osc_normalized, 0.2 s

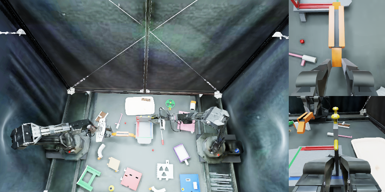R 173 -38 85, 0 94 -33, 100 -1 -3, 6. L 63 210 105, -2 -48 -88, -100 1 1, 17. Camera -212 12 1254, 44 -1 -90, 2 -100 2

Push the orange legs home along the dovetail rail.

[0.000, 0.004, -0.001, 0.000, 0.000, 0.000, 1.00, 0.009, 0.000, -0.231, 0.003, 0.002, 0.000, 1.00]
